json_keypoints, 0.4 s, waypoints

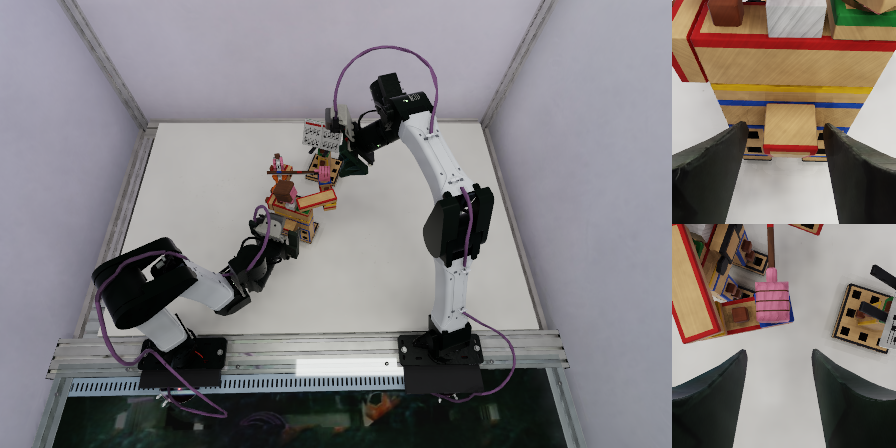R 399 -73 224, 1 78 -62, 100 -1 1, 46. L 295 62 100, 93 -35 -9, -35 -94 0, 54. Camera -154 -36 928, 48 -3 -88, -2 -100 2
{"right": {"points": [398.0, -166.6, 298.5, 366.5, -72.5, 223.6, 432.4, -72.8, 224.3]}, "left": {"points": [182.6, 104.0, 110.7, 281.7, 27.8, 100.0, 307.4, 96.8, 100.1]}}

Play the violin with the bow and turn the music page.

{"right": {"points": [397.7, -194.1, 324.7, 363.5, -98.4, 252.8, 429.9, -97.2, 253.4]}, "left": {"points": [168.3, 109.0, 111.4, 267.1, 32.3, 100.5, 293.2, 101.4, 100.7]}}
